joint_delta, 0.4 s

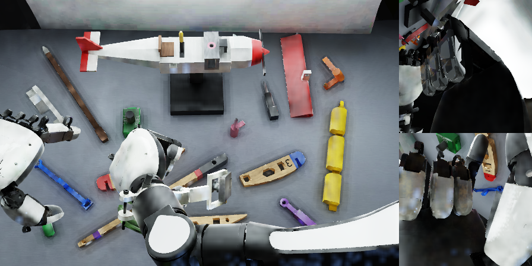R joints -26 -111 74 -87 -55 -6, 413 101 55, 1 -1 -100, -84 -54 0, 26, tips 39 97 68, 40 46 76, 25 72 4, 40 72 -9, 54 69 -26. L joints 77 -42 53 -18 -69 52, 407 264 124, 8 -75 -65, 92 -21 34, 97, tips 20 -132 72, 27 -10 77, 17 -69 6, 31 -69 -8, 46 -70 -20. Camera 169 52 745, 44 0 -90, 0 -100 0

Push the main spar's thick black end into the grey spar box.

R496496501494496503497t500500500i500500500
